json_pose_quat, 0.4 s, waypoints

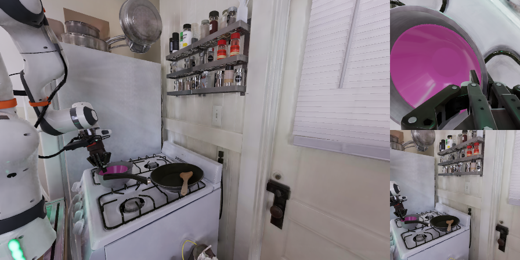R 239 258 95, 17 -23 -96, -61 74 -28, 11. Camera 151 -570 442, 63 76 -18, 77 -64 3
{"arm": {"position": [0.239, 0.258, 0.095], "rotation": [0.040, -0.334, 0.932, -0.137], "gripper": 0.011}}

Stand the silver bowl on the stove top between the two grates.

{"arm": {"position": [0.239, 0.258, 0.094], "rotation": [0.041, -0.334, 0.932, -0.136], "gripper": 0.003}}
